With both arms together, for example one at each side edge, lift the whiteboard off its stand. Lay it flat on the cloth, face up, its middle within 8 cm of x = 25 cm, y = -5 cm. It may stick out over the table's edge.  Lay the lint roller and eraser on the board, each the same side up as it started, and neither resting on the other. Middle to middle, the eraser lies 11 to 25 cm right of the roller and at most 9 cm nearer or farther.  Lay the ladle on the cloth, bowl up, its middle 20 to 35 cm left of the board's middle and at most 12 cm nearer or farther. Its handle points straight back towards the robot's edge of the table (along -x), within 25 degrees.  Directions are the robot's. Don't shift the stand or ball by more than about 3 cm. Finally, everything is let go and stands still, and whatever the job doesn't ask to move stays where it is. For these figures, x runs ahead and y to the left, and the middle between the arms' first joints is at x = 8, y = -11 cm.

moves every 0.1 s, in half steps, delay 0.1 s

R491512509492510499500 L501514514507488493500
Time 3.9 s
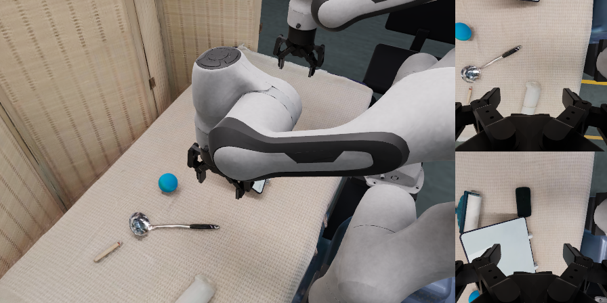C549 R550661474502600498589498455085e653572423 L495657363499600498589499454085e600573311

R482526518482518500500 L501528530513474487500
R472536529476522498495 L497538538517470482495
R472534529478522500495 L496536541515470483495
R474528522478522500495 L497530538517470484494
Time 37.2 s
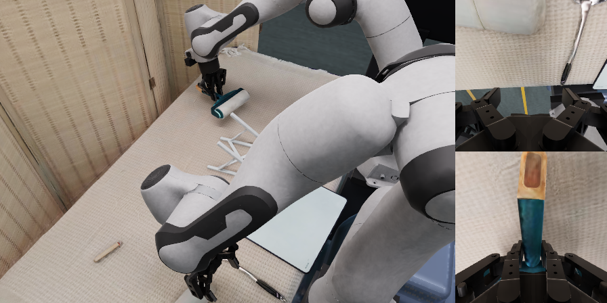C549 R488719514521596481568500574024e567600474 L498702327539588473557500582085e560565322

hold
hold
hold
hold
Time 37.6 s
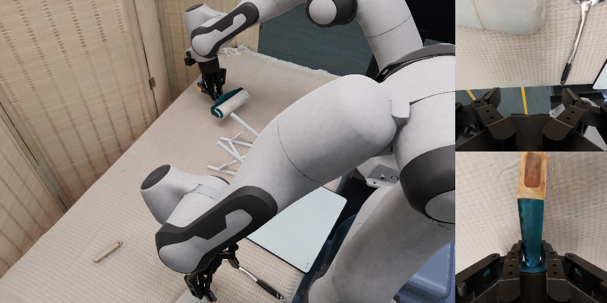C549 R488719514521596481568500574024e567599474 L498702327539588473557500582085e560565322

hold
R510478495
R521456490
R541446482
R550454477
R556470475
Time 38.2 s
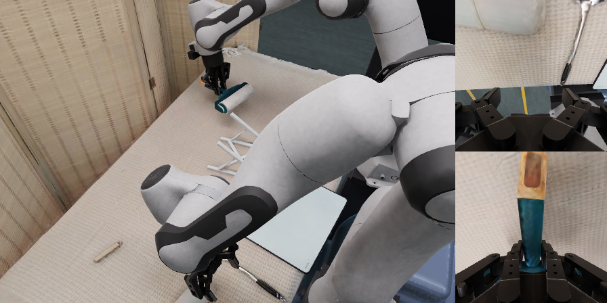C549 R493710511521596481568500574024e572592471 L498702327539588473557500582085e560565322

R554472475500496502490
R556470473
R556470473
R558474473
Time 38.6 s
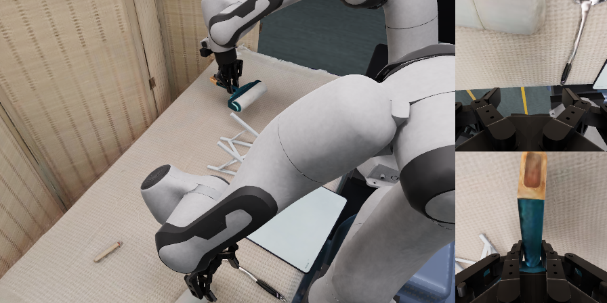C549 R505704506521596482566500575024e581582466 L498702327539588473557500582085e560565322

R558476475500498500490
R558478471
R555478469
R553480463500498502490
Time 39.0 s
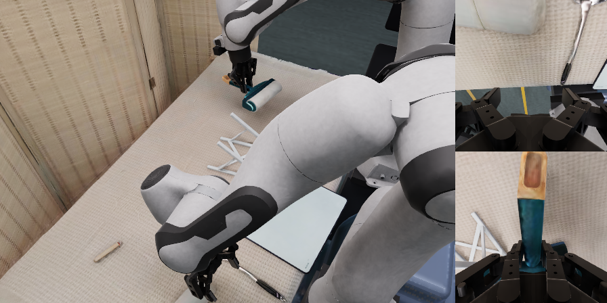C549 R517698501521596482566499575024e591575459 L498702327539588473557500582085e560565322

R551484459
R546488452500498502490
R544492448
R537494444500498500490
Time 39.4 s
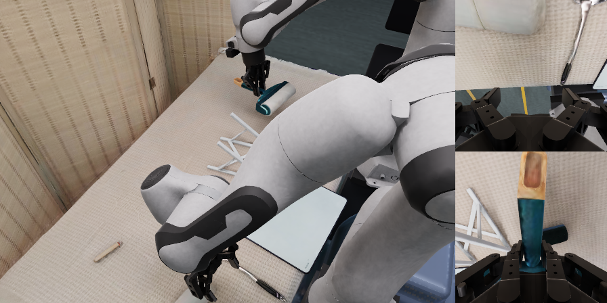C549 R527695492521596482565500576024e601569452 L498702327539588473557500582085e560565322

R535496443
R529498439
R529500437500498502490
R524502436
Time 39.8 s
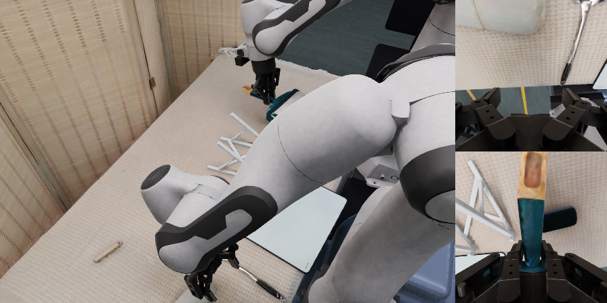C549 R535694478522596483563500577024e610566445 L498702327539588473557500582085e560565322

R520506436500498502490
R516508434
R516508434500498500490
R514508434
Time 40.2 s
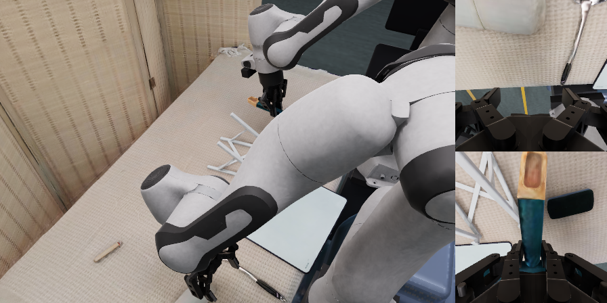C549 R540696464522596483562500578024e616565439 L498702327539588473557500582085e560565322

R512510435
R510512435500498502490
R510512433
R506512433
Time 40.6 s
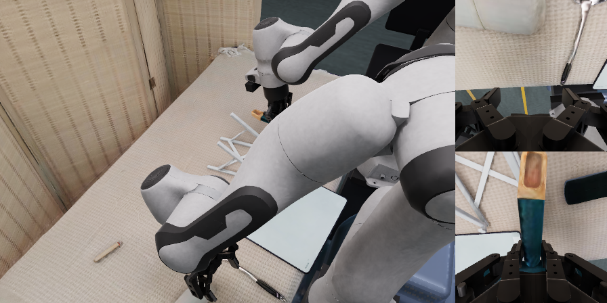C549 R542698452522596483561500579024e619565436 L498702327539588473557500582085e560565322

R504512433500498500490
R504514433
R504514433
R502516434500498502490
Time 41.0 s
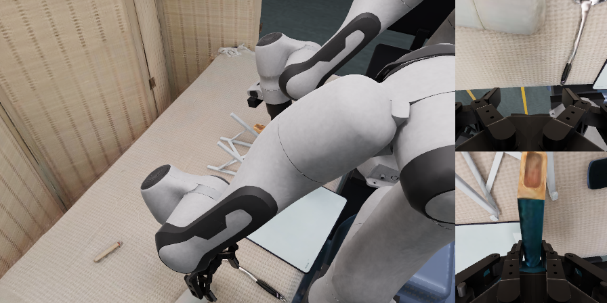C549 R543701438522596484560499580024e621565433 L498702327539588473557500582085e560565322

R502516434
R502516432
R500518434498498500490
R500520436
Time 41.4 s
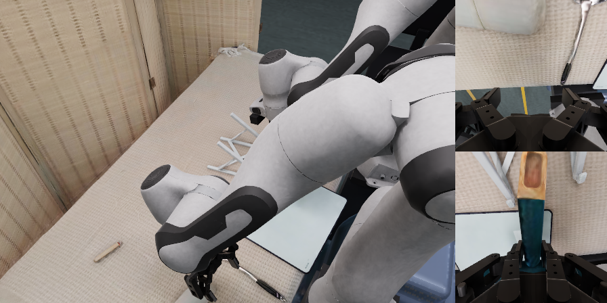C549 R544704424522596484559500581024e620565432 L498702327539588473557500582085e560565322

R500520434
R500520432
R500520432500498500490
R500524434
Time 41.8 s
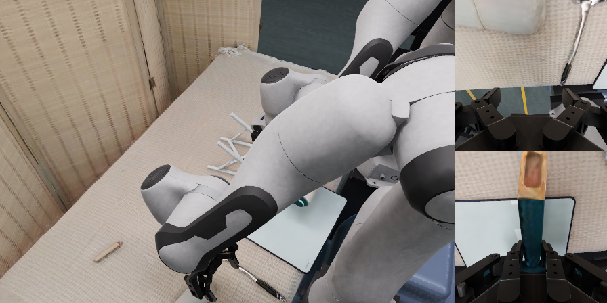C549 R545708409522596485558500582024e615566431 L498702327539588473557500582085e560565322

R500524434500498500490
R500526436
R500526436498498500490
R498530438
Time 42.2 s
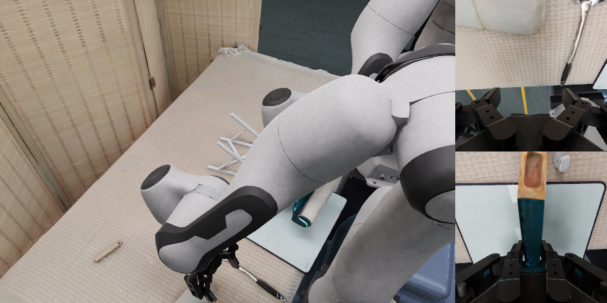C549 R546714396522596485556500583024e607567430 L498702327539588473557500582085e560565322

R498532438
R499536442
R500536452
R499528468
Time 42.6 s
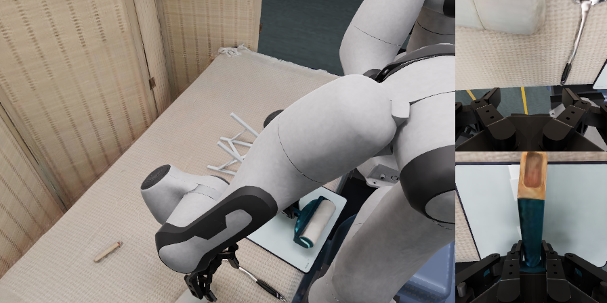C549 R546720385522596484556500583024e598569429 L498702327539588473557500582085e560565322

R498524478
R498522482
R498524482
R497520488
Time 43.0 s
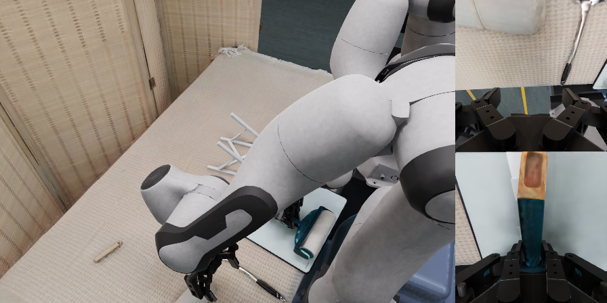C549 R547725381522596484556500583024e591572429 L498702327539588473557500582085e560565322

R495512492
R497510494
R499514494
R500518496
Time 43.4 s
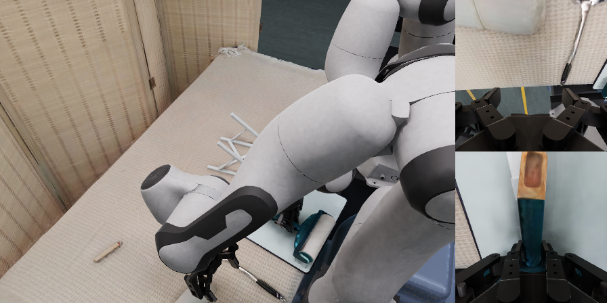C549 R546727379522596484556500583024e588574428 L498702327539588473557500582085e560565322

R498518496
R496510498500498500528
R498506498502498500528
R498504498502500500528
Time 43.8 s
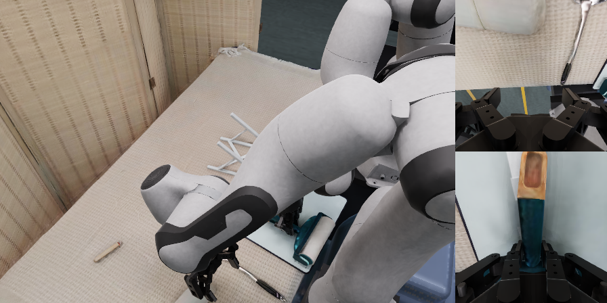C549 R546730379522596484556500583029e585575428 L498702327539588473557500582085e560565322

R500504498500500500519
R498502498500500500509
hold
hold
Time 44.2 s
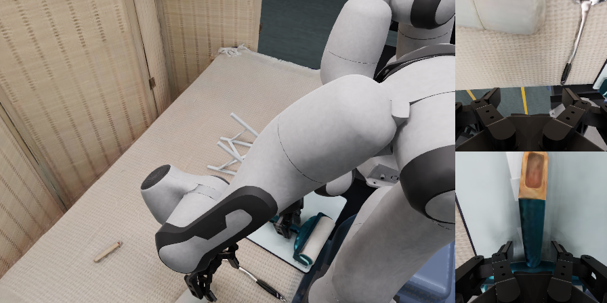C549 R546730379522596485556500583052e585575428 L498702327539588473557500582085e560565322

hold
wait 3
R501474508
R501446514
R503432534
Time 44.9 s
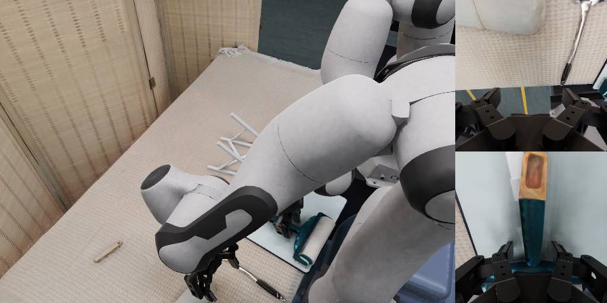C549 R546726380522596485556500583052e589574428 L498702327539588473557500582085e560565322

R508440545
R509462557498516498500
R508468562496532498500
R508476566496532500506
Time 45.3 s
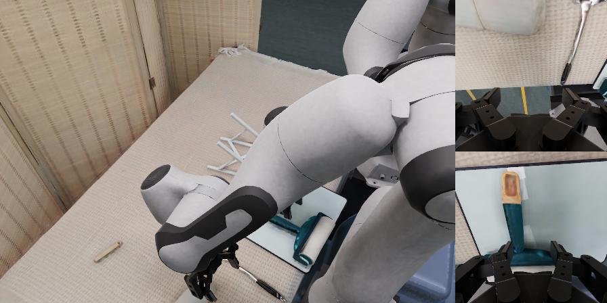C549 R546716389522596483563500578052e603568429 L498702327539588473557500582085e560565322

R510480565498530500506
R508486566498526500506
R508490568498524500500
R508494570498524500500
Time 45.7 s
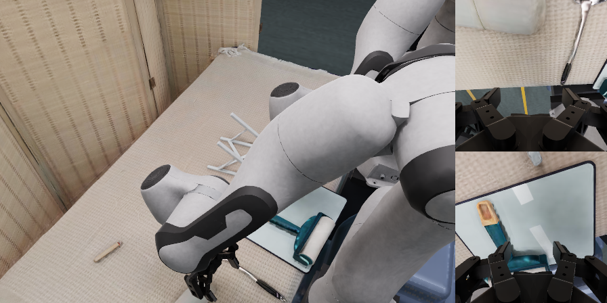C549 R548713403517596477579501562059e614566430 L498702327539588473557500582085e560565322

R508494568498522500500
R506496568498520500500
R506496568498520500500
R506500570498518500506
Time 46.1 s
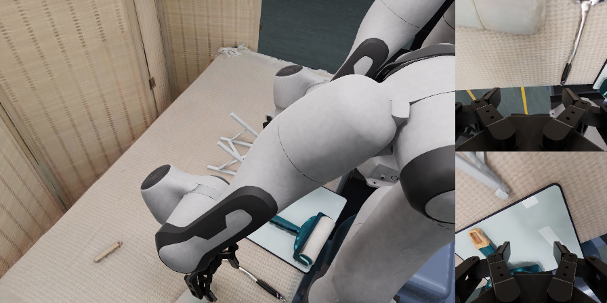C549 R549712417513596474588501548060e619565431 L498702327539588473557500582085e560565322

R504500568498516500506
R504502568498516500505
R504504570500516500500
R506506570500518500500
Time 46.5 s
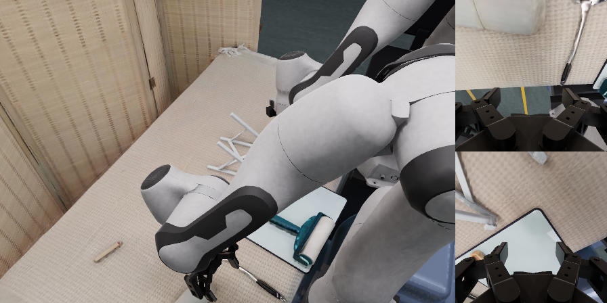C549 R549712432510595471594501535067e619565433 L498702327539588473557500582085e560565322

R504506570498520500500
R504508568498526500505
R502508570498530500505
R502508568498528500506
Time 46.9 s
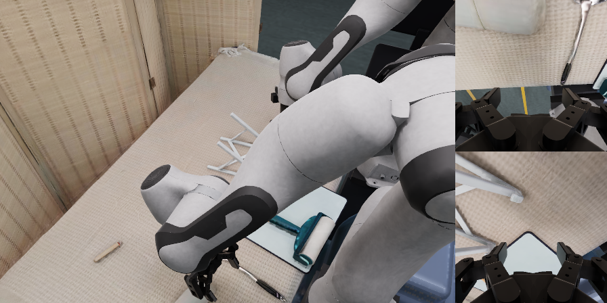C549 R550714446504595469598501518070e617565437 L498702327539588473557500582085e560565322

R502508566498528500500
R500510568498528500500
R500510566500528500500
R500510566498528500505
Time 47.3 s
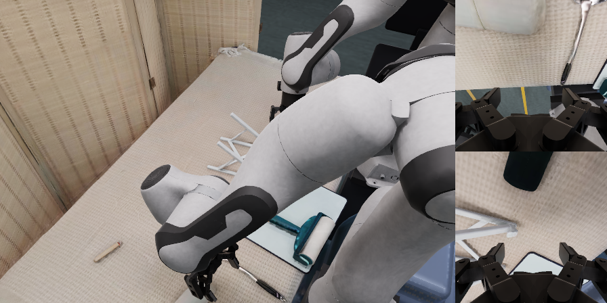C549 R550715461498595468600501496075e614566442 L498702327539588473557500582085e560565322

R502510566498526500505
R502512568498526500505
R500512562498522500500
R499508538500514500500
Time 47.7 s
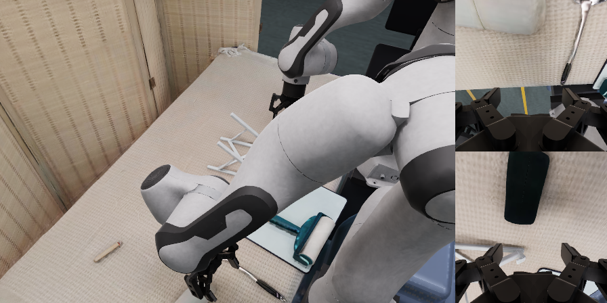C549 R551717475492594468597500476081e610566447 L498702327539588473557500582085e560565322

R499506528500510500500
R499504528500512500500
R501506534498512500500
R500506528498510500500
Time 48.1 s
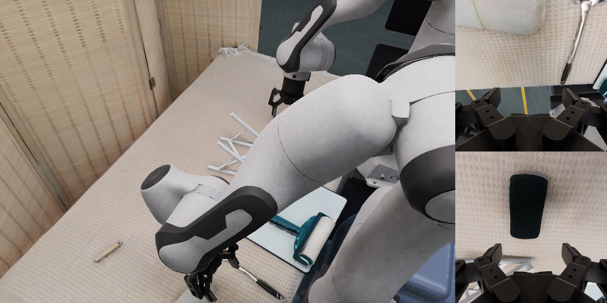C549 R551719482489594468594500467082e608567451 L498702327539588473557500582085e560565322

R499502512
R499500508500504502500
R499502512500504500500
R501504516500506500500
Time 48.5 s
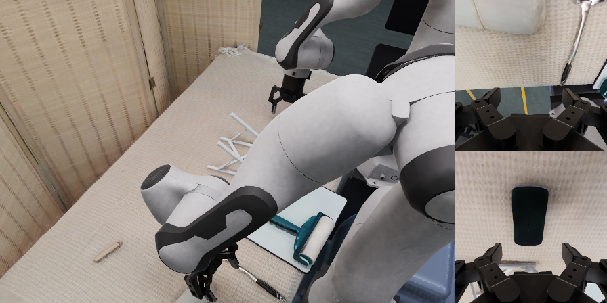C549 R551719485488594468593500463082e606568453 L498702327539588473557500582085e560565322

R499504516
R501502514500506500500
R499502510
R500502504
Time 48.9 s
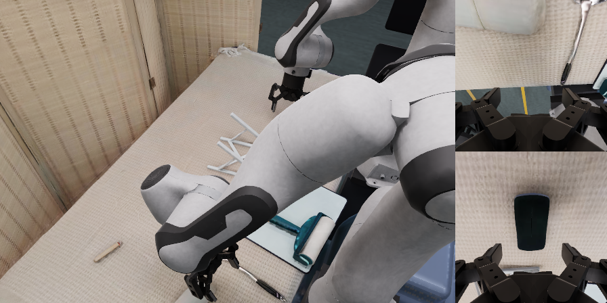C549 R551720488487594469591499460082e605568454 L498702327539588473557500582085e560565322

hold
hold
hold
R500520502
R500542502500502502500
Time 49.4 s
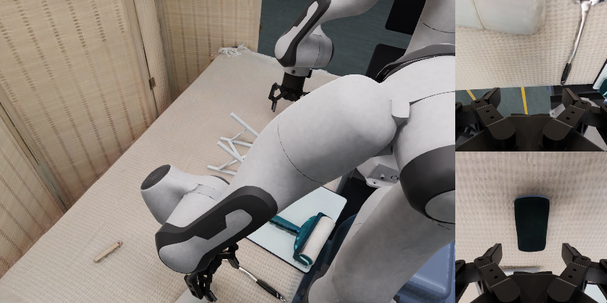C549 R551721489486594469591500459082e603570456 L498702327539588473557500582085e560565322

R500556502
R498550502
R496532502500500502460
R498524502500500502460
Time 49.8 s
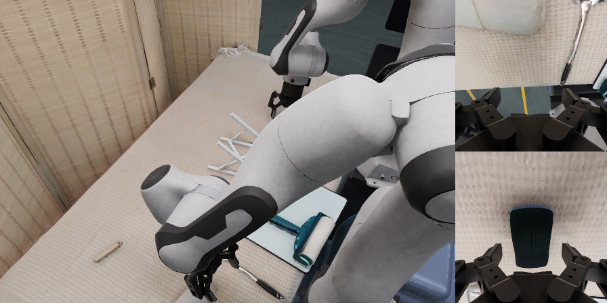C549 R551730489486594469591500459080e597573461 L498702327539588473557500582085e560565322

R500512502500500502460
R498504500500500500460
R498498500500500500460
R500498498500500500460
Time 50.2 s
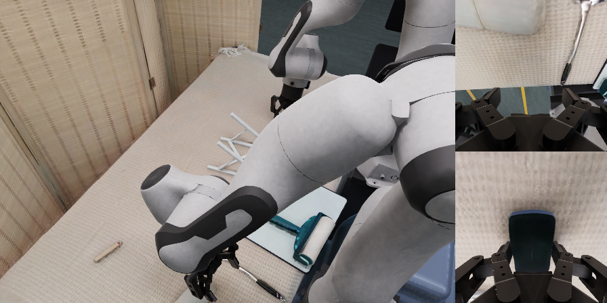C549 R551732489485594469591500459053e594574463 L498702327539588473557500582085e560565322

R500500500500500500460
R500500500500500500460
R500480500
R500462500
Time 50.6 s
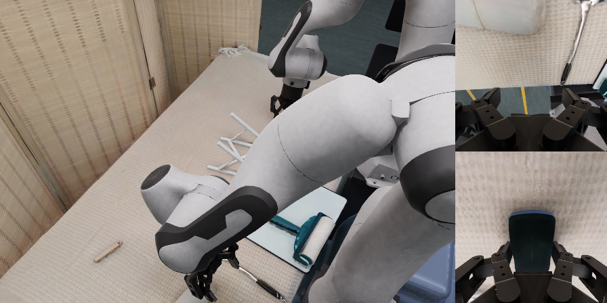C549 R551732489486594469591500459053e596574462 L498702327539588473557500582085e560565322

R502436498
R504426498
R504454498
R504486498
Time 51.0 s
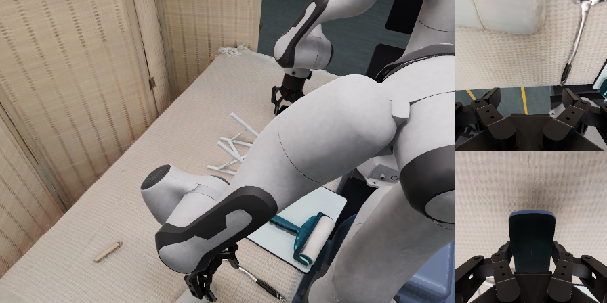C549 R551718489485594469591501459053e604569455 L498702327539588473557500582085e560565322

R504510498
R500506502
R496498502
hold
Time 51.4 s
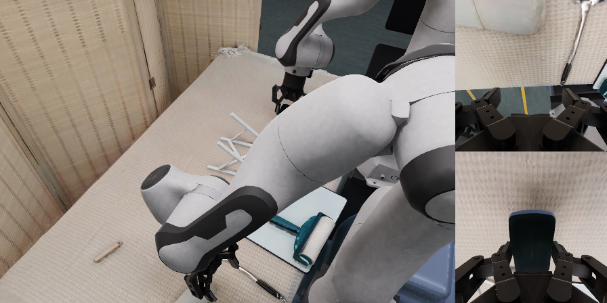C549 R551720489486594469591500459053e606568454 L498702327539588473557500582085e560565322

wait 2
R508496473500486500490
R515492448500472500490
R522488430500466498490
R522486434500466500490
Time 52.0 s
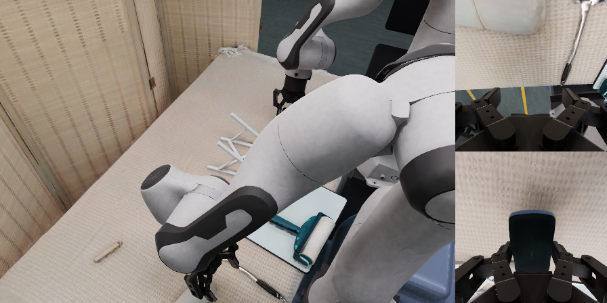C549 R553719480491594467597500475053e609567451 L498702327539588473557500582085e560565322

R520490436500466500490
R518492436502466500490
R516494432502464500490
R516492432502464500490
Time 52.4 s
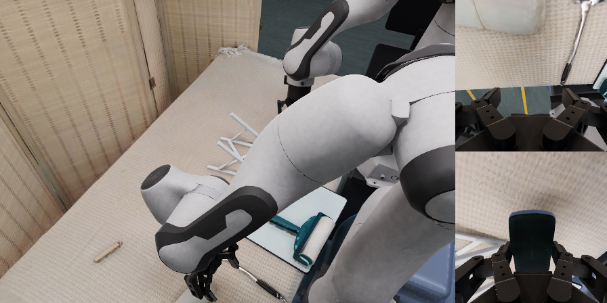C549 R557717468499594465600501498053e614566445 L498702327539588473557500582085e560565322

R516494432500466498490
R514494432500468498490
R510496433502468500490
R510496435502468500490
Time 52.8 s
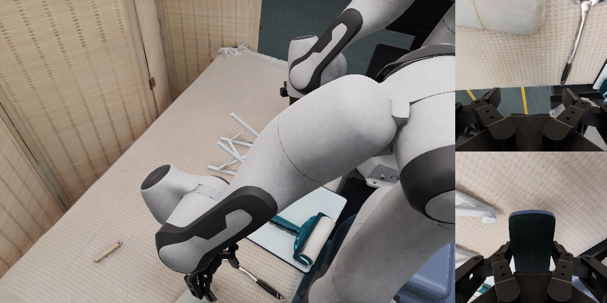C549 R560716453508594466597500524053e618565439 L498702327539588473557500582085e560565322

R510498431502468500490
R508500433500468500490
R506502431500466500490
R506502431500466500490
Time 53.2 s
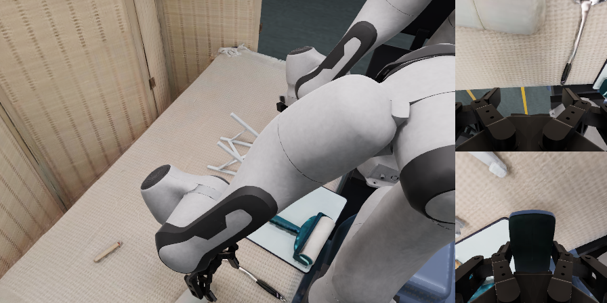C549 R562716437517594470586500551053e621565435 L498702327539588473557500582085e560565322

R504504433500464500490
R502508436500464500490
R501514444500464500490
R500518450500462500490
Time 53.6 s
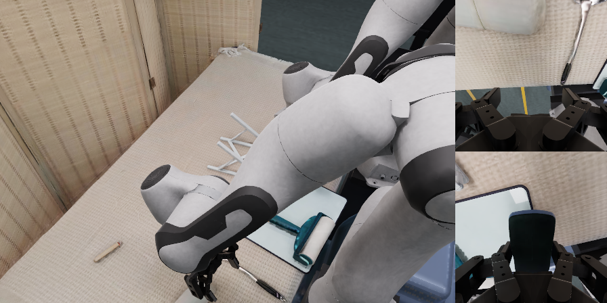C549 R563717425524594475571501570053e620565433 L498702327539588473557500582085e560565322

R502526454502472500490
R500528458502482500490
R500522472502490502490
R498522482
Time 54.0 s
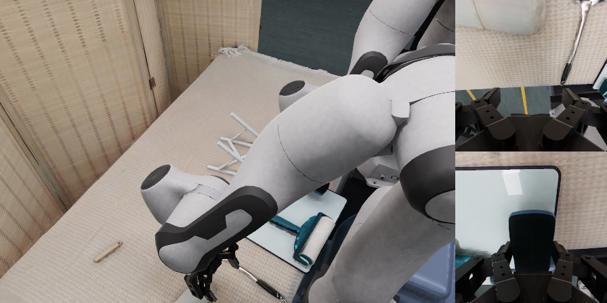C549 R564721415528594480557500583053e612566432 L498702327539588473557500582085e560565322

R499524488
R501528486
R497522488
R497512490
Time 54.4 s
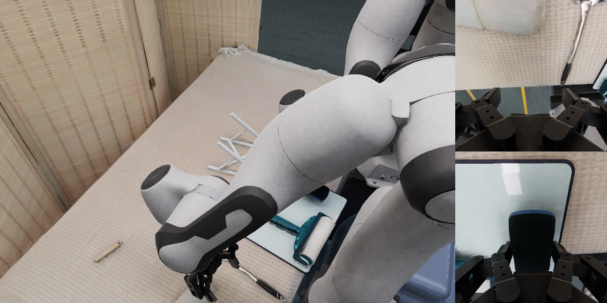C549 R564726413528594481556500583053e605567432 L498702327539588473557500582085e560565322

R499512494
R500514496
R498518498
R498516496
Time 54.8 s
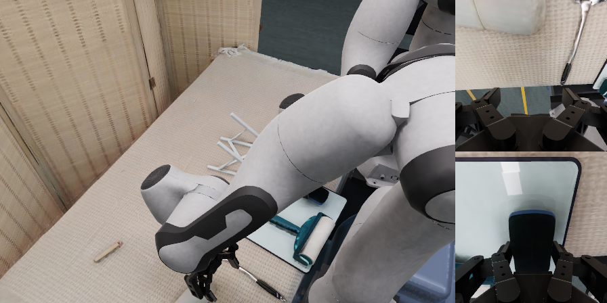C549 R564728412528594481556500583053e601568432 L498702327539588473557500582085e560565322

R498510498
R498506498500500500533
R498504498500500500533
R498504498500500500533
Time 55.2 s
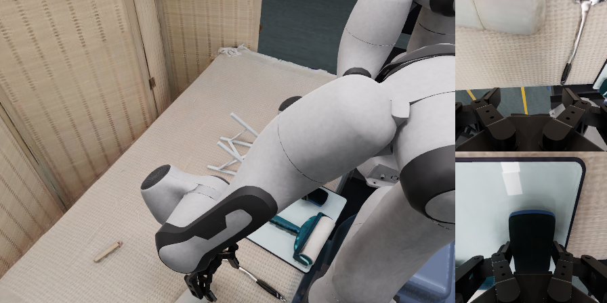C549 R564730411528594481556500583061e598569433 L498702327539588473557500582085e560565322

R498502500500500500524
R500502500500500500514
hold
hold
